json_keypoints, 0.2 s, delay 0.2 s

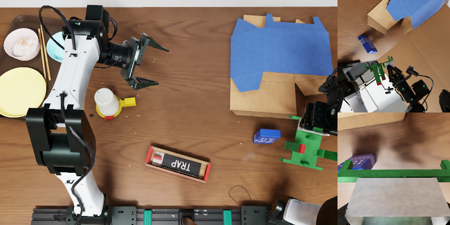R 233 -336 176, 4 6 -100, -23 -97 -7, 70. L 385 81 235, 0 -89 -45, 74 -31 59, 88. Camera 18 52 908, 33 1 -94, 0 -100 -1
{"right": {"points": [228.2, -342.5, 295.8, 243.7, -291.7, 179.1, 223.2, -379.5, 173.1]}, "left": {"points": [386.0, 187.9, 289.6, 425.6, 64.5, 267.1, 345.4, 97.6, 203.0]}}

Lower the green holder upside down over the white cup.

{"right": {"points": [204.5, -278.1, 351.8, 253.6, -217.2, 253.2, 268.3, -290.7, 244.1]}, "left": {"points": [386.2, 188.1, 306.3, 426.5, 63.7, 290.8, 350.6, 95.0, 220.3]}}
